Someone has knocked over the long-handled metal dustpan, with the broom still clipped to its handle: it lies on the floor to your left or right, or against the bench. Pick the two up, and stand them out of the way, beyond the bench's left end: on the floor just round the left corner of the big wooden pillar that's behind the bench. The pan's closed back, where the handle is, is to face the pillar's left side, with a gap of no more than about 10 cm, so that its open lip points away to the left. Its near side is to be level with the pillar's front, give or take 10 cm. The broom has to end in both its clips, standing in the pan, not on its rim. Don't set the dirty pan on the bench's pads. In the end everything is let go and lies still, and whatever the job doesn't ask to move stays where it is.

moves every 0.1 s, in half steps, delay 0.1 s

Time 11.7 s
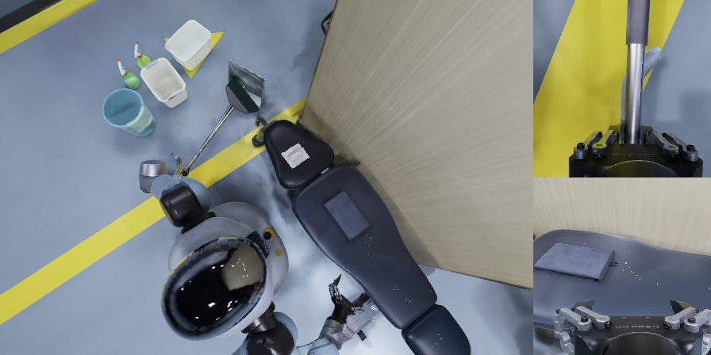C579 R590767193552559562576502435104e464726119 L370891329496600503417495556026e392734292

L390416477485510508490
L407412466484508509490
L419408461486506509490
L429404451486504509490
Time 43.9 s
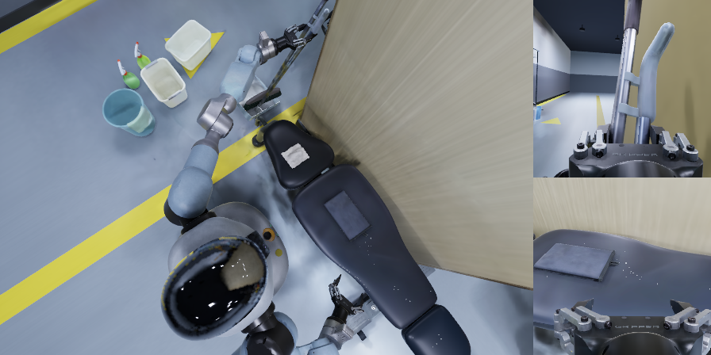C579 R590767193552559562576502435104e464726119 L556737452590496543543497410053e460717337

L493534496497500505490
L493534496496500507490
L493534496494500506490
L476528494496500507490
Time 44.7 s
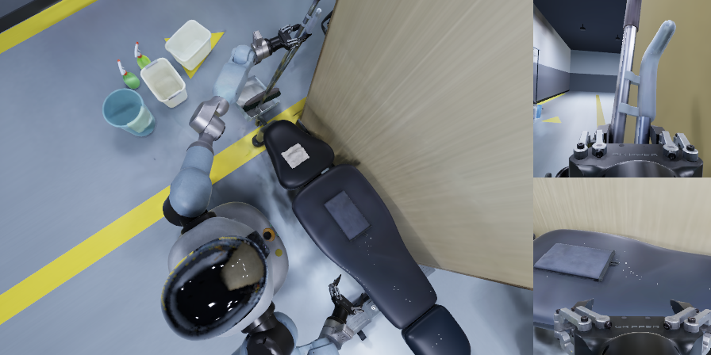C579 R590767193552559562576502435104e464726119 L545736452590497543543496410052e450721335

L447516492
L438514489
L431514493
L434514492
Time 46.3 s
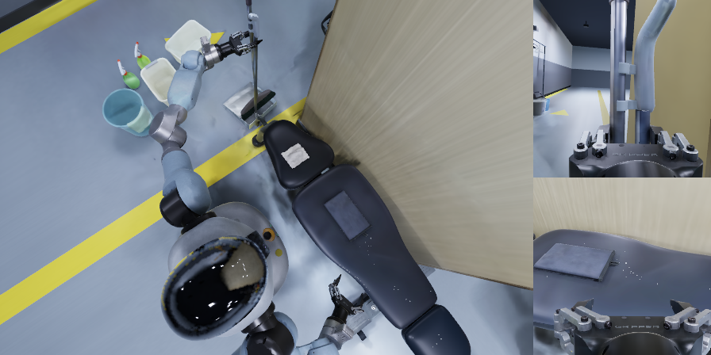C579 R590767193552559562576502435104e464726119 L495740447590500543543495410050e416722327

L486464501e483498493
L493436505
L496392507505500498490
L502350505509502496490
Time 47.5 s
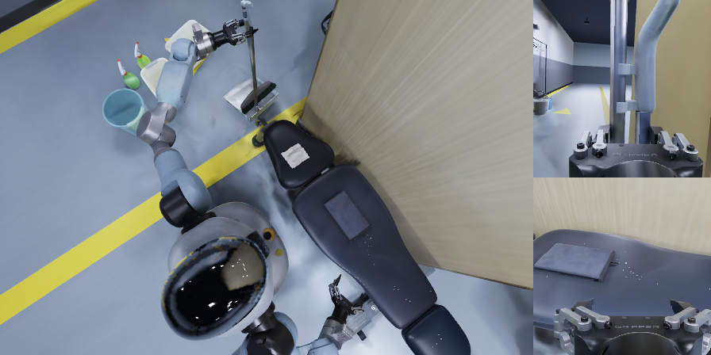C579 R590767193552559562576502435104e464726119 L493723447590501543544497410050e408718326

L500492500
hold
hold
hold
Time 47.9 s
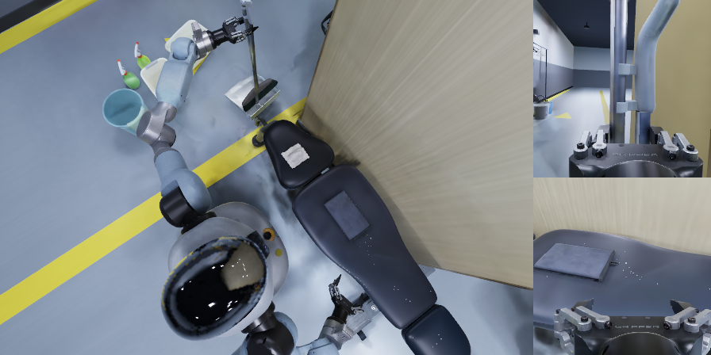C579 R590767193552559562576502435104e464726119 L494721447590500544544497410050e408718326

hold
hold
L500530500
L500560500
L500570500
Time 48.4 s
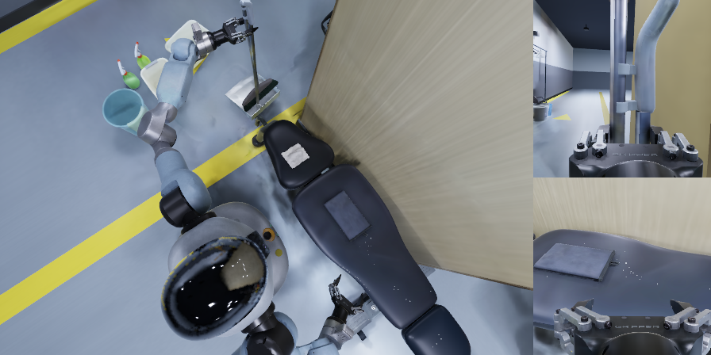C579 R590767193552559562576502435104e464726119 L494726447590499543543497410050e410719326

L499566502
L501554503
L500548504
L499528502
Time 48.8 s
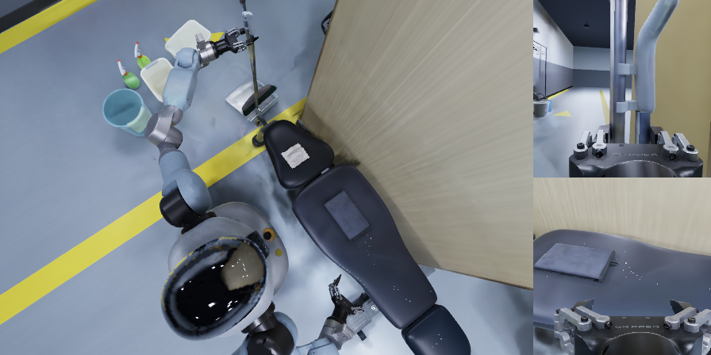C579 R590767193552559562576502435104e464726119 L494738447590500543543497410050e414722326

L499524502
L502524501
L502522501
L496516498
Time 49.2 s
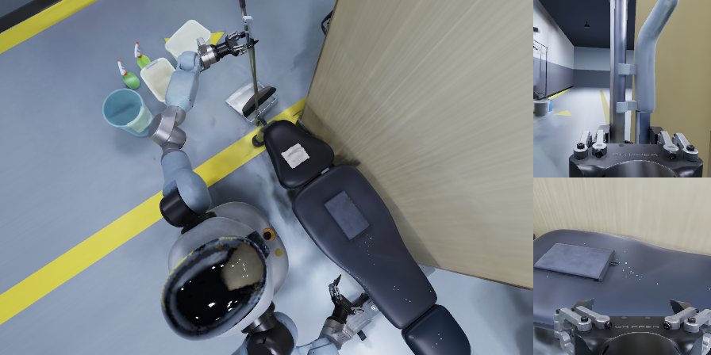C579 R590767193552559562576502435104e464726119 L493742447590500544544497410050e416723326

L490512497
L490512497
L488514498
L488514498
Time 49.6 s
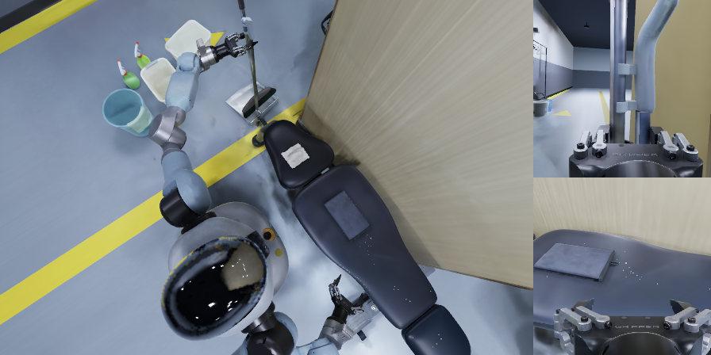C579 R590767193552559562576502435104e464726119 L492742446590499543543497410050e416723326

L487514500
L491514500500500504523
L493512501500500504523
L496514500498500504520
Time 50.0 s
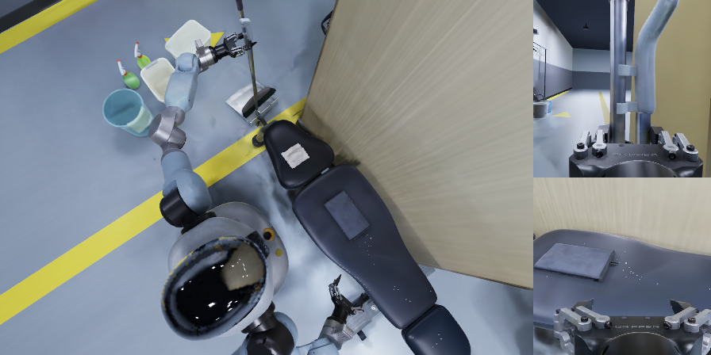C579 R590767193552559562576502435104e464726119 L491740447590498543543498410068e416723326

L499524497495500504506
L500528496495500504500
L500528496
L500526496
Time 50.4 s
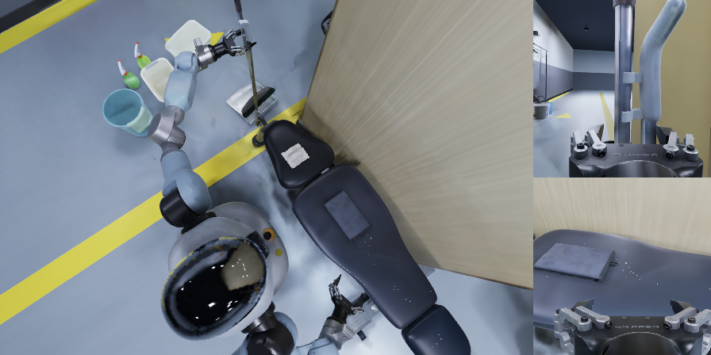C579 R590767193552559562576502435104e464726119 L491741447590499543543498410071e414723325

L496516500496486503500
L494506503497470501500
L502502492500468500500
L502498492500468500500
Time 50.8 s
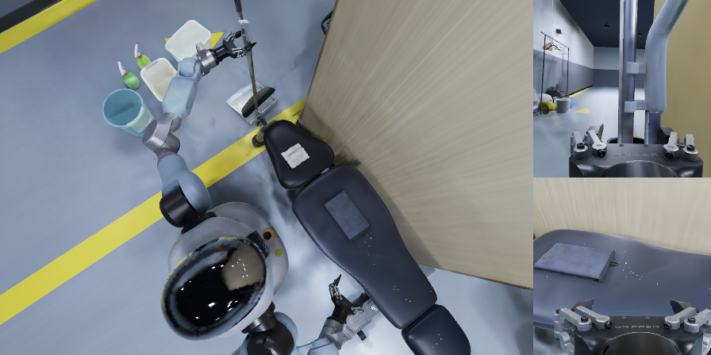C579 R590767193552559562576502435104e464726119 L488744449578501562562496422072e408727318

L506494489500484500460
L509492487502498501460e497514485
L501496498502500501460e505508496
L499498502501498498460
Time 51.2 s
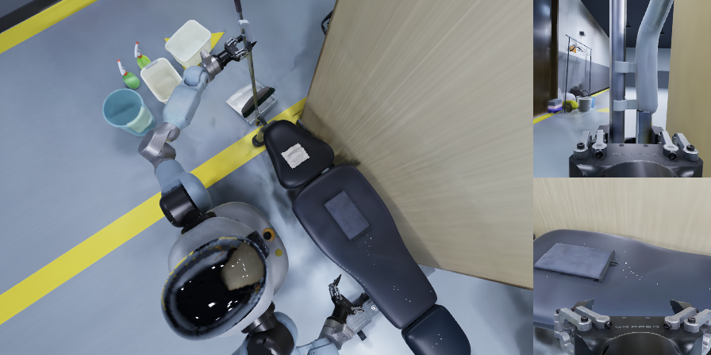C579 R590767193552559562576502435104e464726119 L490743447576501565565497424050e405730313

L499498502500498500460
L499498502500500500460
hold
hold
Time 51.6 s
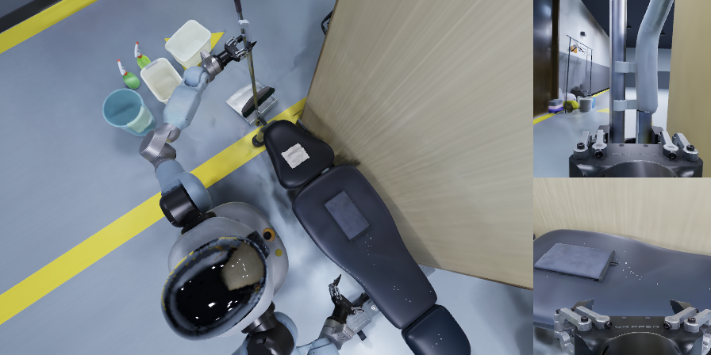C579 R590767193552559562576502435104e464726119 L490743447576501565565497424050e405731313

hold
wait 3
L503472504
L505446507
L510410507
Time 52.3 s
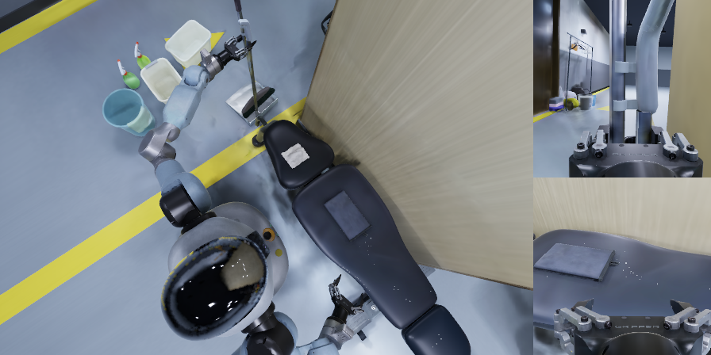C579 R590767193552559562576502435104e464726119 L489742448575504566566496425050e404729314

L512380507506502497490
L527394512507502495490
L538430518507504495490
L559462520505506496490
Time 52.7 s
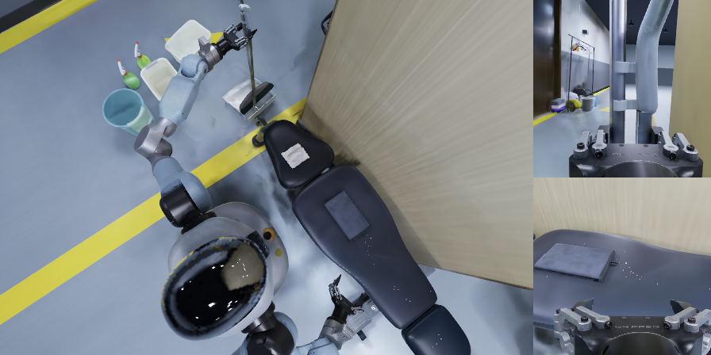C579 R590767193552559562576502435104e464726119 L493729451576503565565497424050e405726317

L569474528504506497490
L554470522505504496490
L555466520505506496490
L566470522505506496490
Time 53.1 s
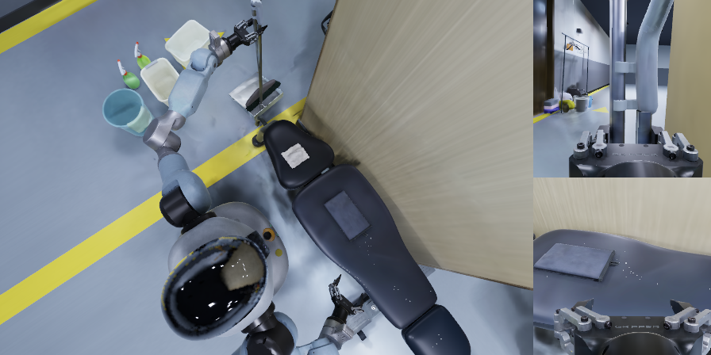C579 R590767193552559562576502435104e464726119 L505729456578503563563497422050e414725324

L557470517503504495490
L559468513503504495490
L568472514505506496490
L561474510505506496490
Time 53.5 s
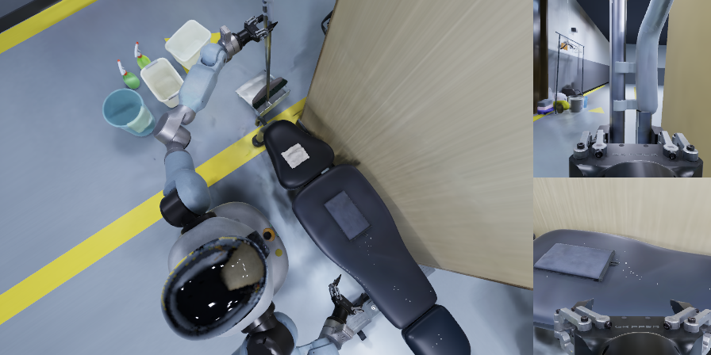C579 R590767193552559562576502435104e464726119 L516729459579504561561497421050e422724328

L562470506503506495490
L570470506505504496490
L562470504503504495490e552502514
L564470498503506495490
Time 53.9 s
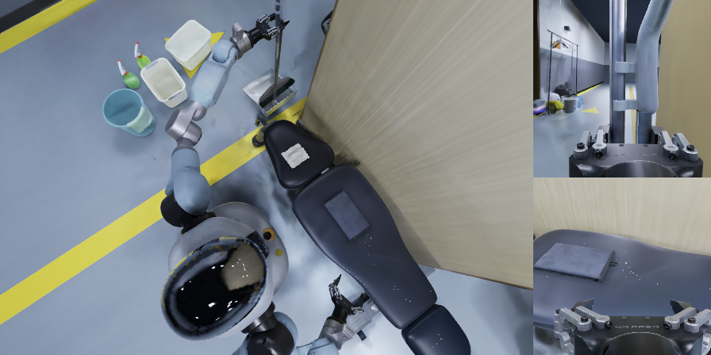C579 R590767193552559562576502435104e464726119 L528729460581504559559497419050e432724332

L568468500503504495490
L563466497506504494490
L565466494504506493490
L571470495503506495490
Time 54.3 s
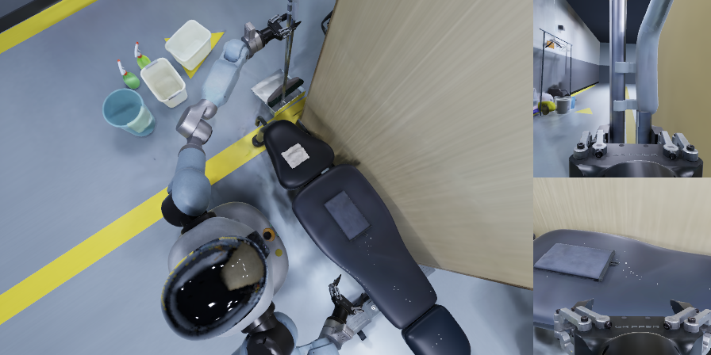C579 R590767193552559562576502435104e464726119 L539729460582503557557497418050e442724334

L565468494503506495490
L566468492505506496490
L570468497505504496490
L561468496506504494490
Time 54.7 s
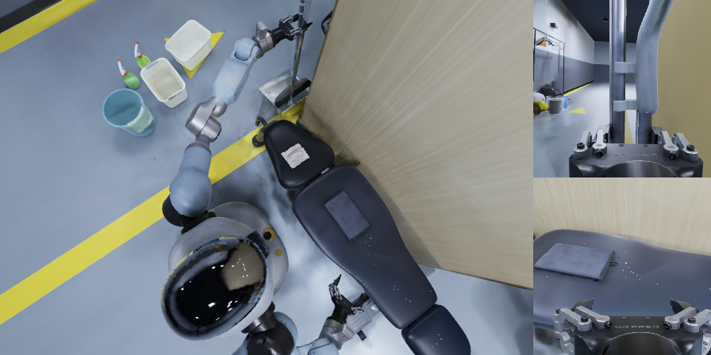C579 R590767193552559562576502435104e464726119 L552729459583504555555497417050e451722335

L554466493504504493490
L546468495503504495490
L531498496503502495490
L517524498505502496490
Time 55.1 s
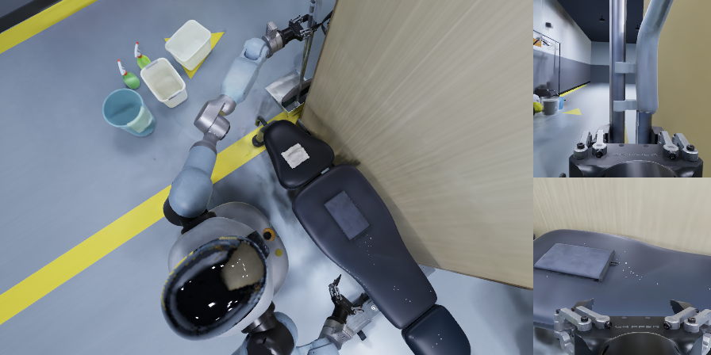C579 R590767193552559562576502435104e464726119 L560731458585502553553497415050e459720336

L505530498
L502522501
L507508499503502495490
L509502500503502495490
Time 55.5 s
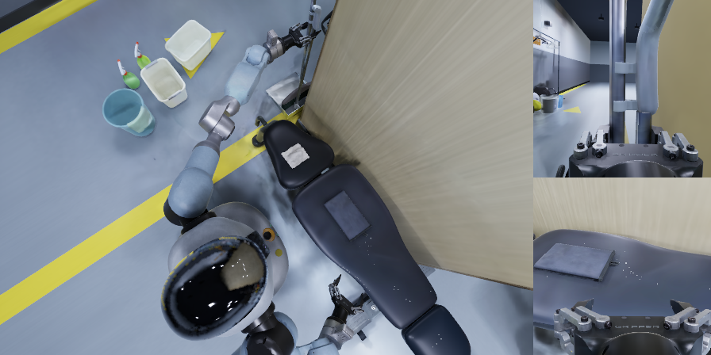C579 R590767193552559562576502435104e464726119 L560741458585503553553497415050e463718336

L509498500503500495490
L506494501
L507500499
L502502496
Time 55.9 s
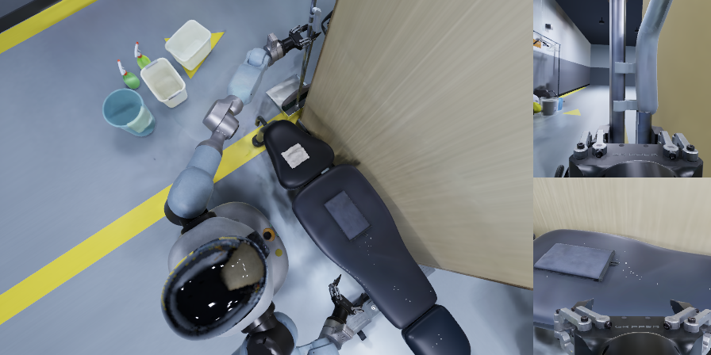C579 R590767193552559562576502435104e464726119 L560742458584501554554497416050e465717336

L498504492
L497506489
L495506488
L495508488
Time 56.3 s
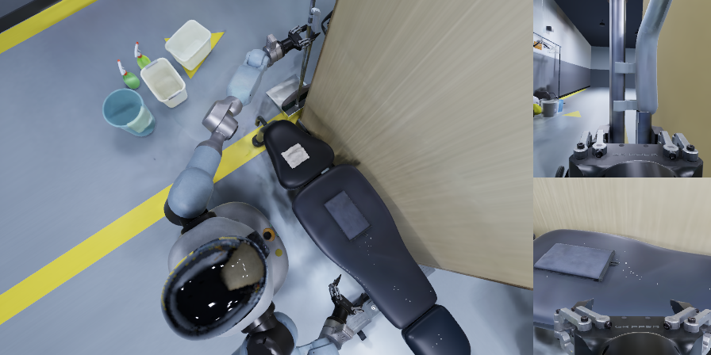C579 R590767193552559562576502435104e464726119 L559742457584500554554497416050e464719336

L495508488
L499508493
L501506494
L503506495
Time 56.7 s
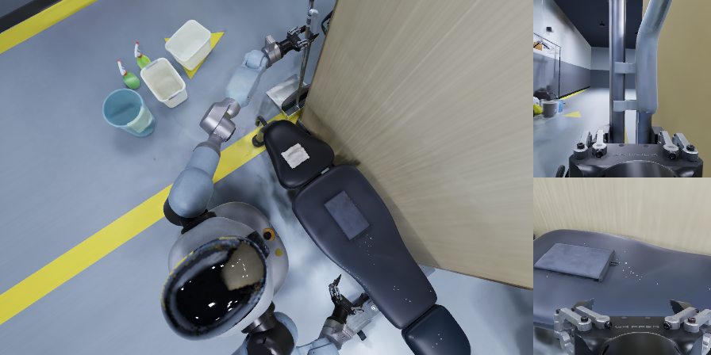C579 R590767193552559562576502435104e464726119 L558742456584500554554497416050e462721335

L503506495
L503506495
L503506495
L503506495
L503506495
L502506496
L502506496
L501506498
L501504498
L501504498
L501504498
L501504498
L501504498
L501504498
L500504500
L500504500
L500504500
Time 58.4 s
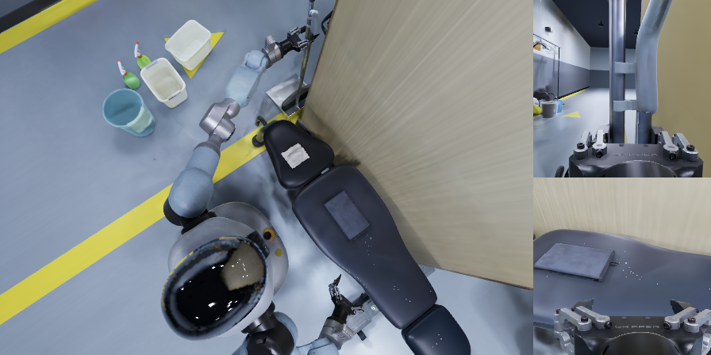C579 R590767193552559562576502435104e464726119 L558742456585500553553497415050e462721335

L501504498
L501504498
L501504498500502500535
L501504498500502500535
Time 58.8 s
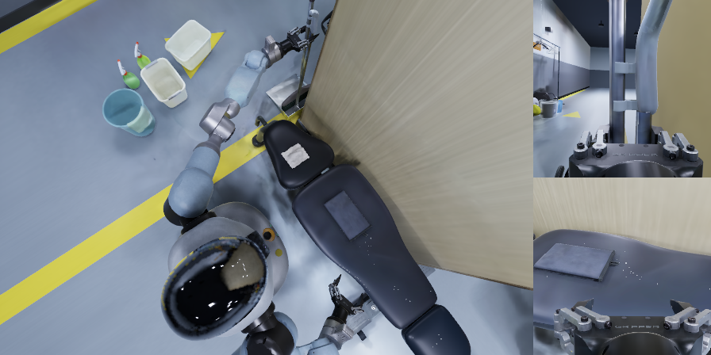C579 R590767193552559562576502435104e464726119 L558743456585500553553497415053e462721335

L501498503500500500530
L499478506502498496512
L497482505
L497492501
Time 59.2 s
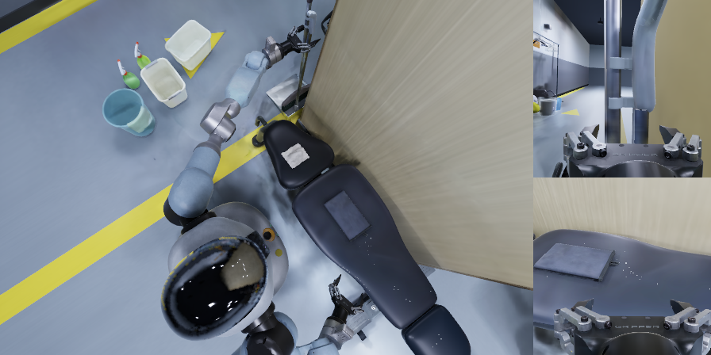C579 R590767193552559562576502435104e464726119 L559743456585500553553497415083e462721335

L496500503
hold
L474496486
L451494469
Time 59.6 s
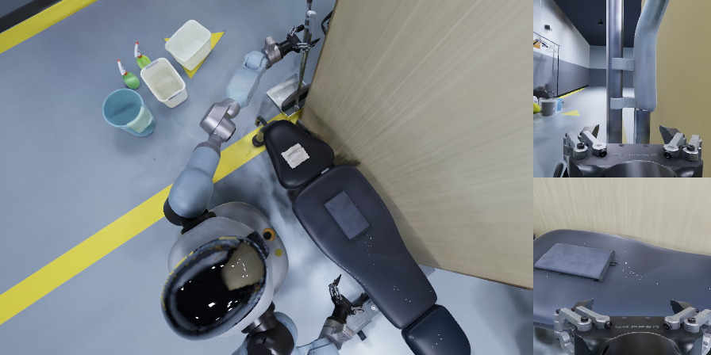C579 R590767193552559562576502435104e464726119 L555743455584500554554496416083e456724333

L448504465
L455500462502502505500
L447496458
L451496465500502504500
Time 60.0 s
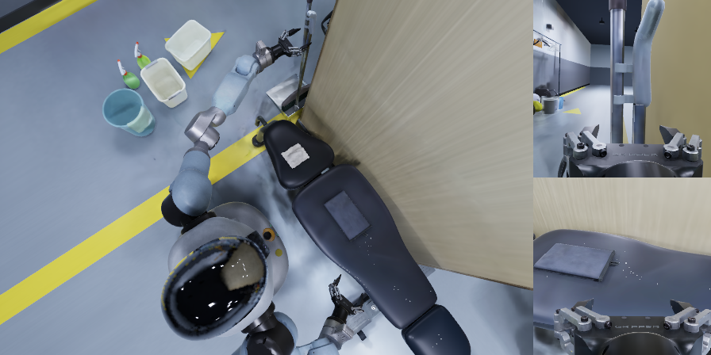C579 R590767193552559562576502435104e464726119 L544743448585502553553497416083e440730328

L453498461498502508500
L452492463497502510500
L452492467497502510500
L476496478
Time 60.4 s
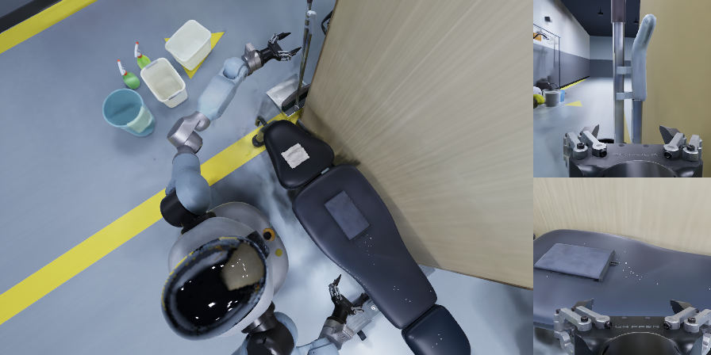C579 R590767193552559562576502435104e464726119 L535742443585508553553498415083e428732325

L480500482500500504500e474506484
L478500481498500504500e474506484
L477498483498500504500
L480498487
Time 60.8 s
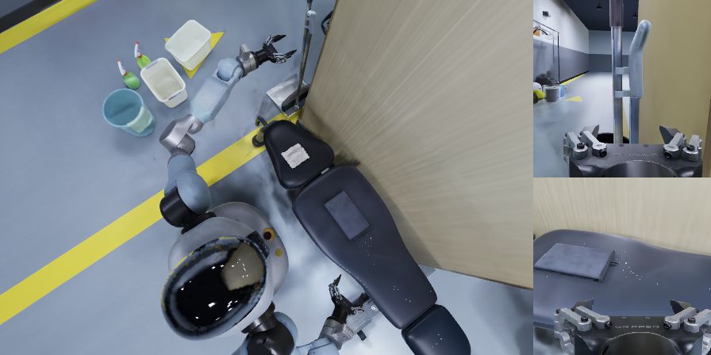C579 R590767193552559562576502435104e464726119 L531741439585511552553499415083e421731322

L483498489500500504500
L487502491
L489500492
L489502492498500504500
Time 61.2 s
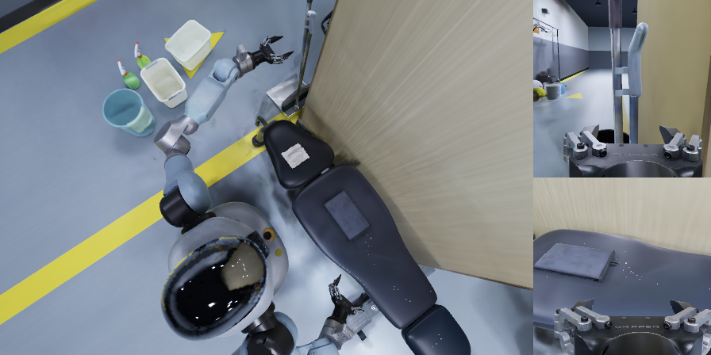C579 R590767193552559562576502435104e464726119 L528741437584512552553500415083e417731321

L488500493
L489496494
L494502494
L497504496
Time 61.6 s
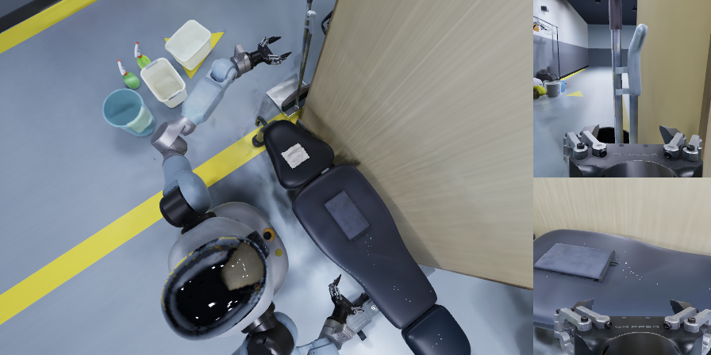C579 R590767193552559562576502435104e464726119 L526741436584514552553500415083e415730320

hold
hold
hold
hold
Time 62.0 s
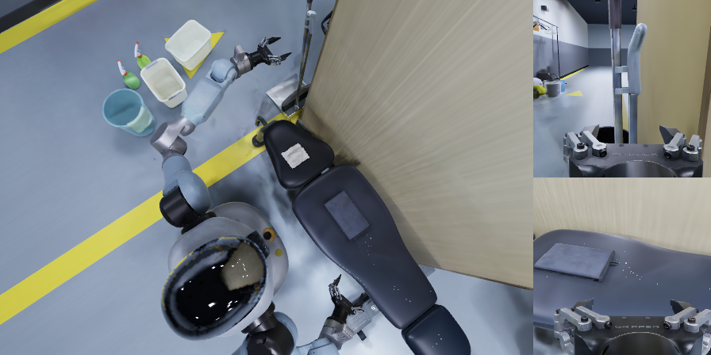C579 R590767193552559562576502435104e464726119 L526741436584514552553500415083e415730320

hold
hold
hold
hold
